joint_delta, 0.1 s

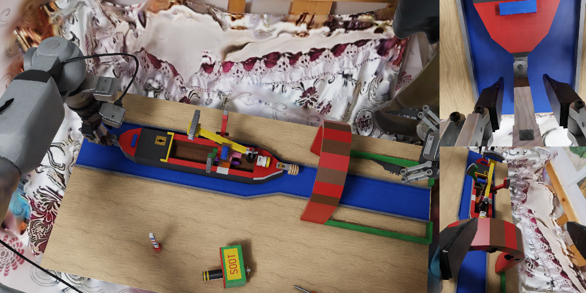R joints 36 4 -62 105 52 -5 -51, 493 -213 471, 46 73 -50, 87 -25 43, 85. L joints -29 -53 83 -49 -21 -2 73, 613 340 184, -1 -7 -100, -99 17 0, 39. Camera 106 59 1290, 40 1 -92, 3 -100 0

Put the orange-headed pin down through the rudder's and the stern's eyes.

R500500500500500500500501 L500499500504500498502501
